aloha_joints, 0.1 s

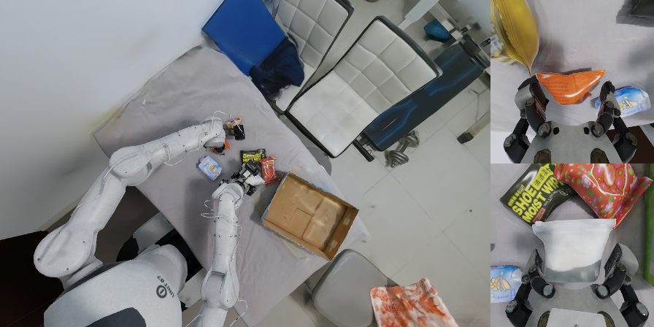R joints -38 -106 35 -44 -62 42 58, 511 98 26, 45 4 -89, 14 -99 2, 120. L joints 20 -62 -13 -42 20 -16 -69, 518 321 14, 0 0 -100, -48 -88 0, 101. Camera 498 86 1146, 5 7 -100, 78 -62 -1
[0.353, -1.085, -0.231, -0.730, 0.357, -0.276, -1.213, 0.84, -0.658, -1.855, 0.606, -0.776, -1.074, 0.734, 1.016, 1.00]

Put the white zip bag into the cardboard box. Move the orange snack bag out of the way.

[0.357, -1.097, -0.227, -0.705, 0.361, -0.284, -1.201, 0.84, -0.658, -1.864, 0.611, -0.751, -1.070, 0.725, 0.995, 1.00]
